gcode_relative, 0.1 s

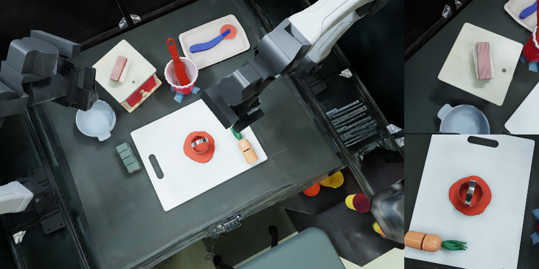R -53 -152 167, -7 43 -90, 99 17 0, 74. L 158 185 211, 37 -41 -83, -75 -67 0, 74. Camera -194 26 852, 18 -10 -98, -47 -88 0

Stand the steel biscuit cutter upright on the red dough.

M2
